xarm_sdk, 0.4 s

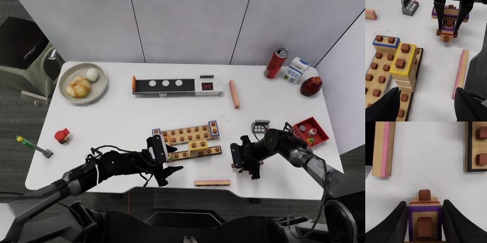R 209 -181 73, -5 30 -95, 98 19 0, 31. L 185 36 181, 27 -72 -64, -94 -35 0, 51. Camera 2 0 859, 42 3 -91, 4 -100 -1
right.set_servo_cartesian([209.1, -180.7, 73.5, 179.7, -17.5, 101.2])
right.set_gripper_position(263)
left.set_servo_cartesian([184.9, 36.1, 181.0, -179.9, -50.3, -69.6])
left.set_gripper_position(438)

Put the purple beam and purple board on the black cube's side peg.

right.set_servo_cartesian([209.2, -179.7, 68.0, 179.9, -17.2, 101.4])
right.set_gripper_position(0)
left.set_servo_cartesian([185.0, 36.1, 181.1, -179.8, -50.3, -69.7])
left.set_gripper_position(442)
